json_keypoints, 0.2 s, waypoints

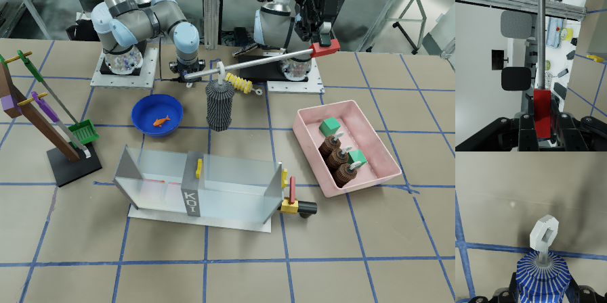R 58 -97 39, -45 -8 -89, 17 -99 0, 53. L 459 214 494, 94 10 -34, -33 -11 -94, 21. Camera 874 6 796, -50 7 -87, 2 100 7
{"right": {"points": [111.9, -87.7, 145.2, 51.5, -61.4, 38.5, 63.8, -133.0, 38.7]}, "left": {"points": [346.7, 202.3, 534.8, 452.3, 212.3, 475.3, 465.6, 216.7, 513.4]}}

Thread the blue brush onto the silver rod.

{"right": {"points": [128.1, -91.0, 197.3, 79.9, -80.0, 86.8, 86.9, -112.1, 85.4]}, "left": {"points": [346.7, 202.3, 534.7, 455.6, 213.4, 484.6, 462.3, 215.6, 503.8]}}
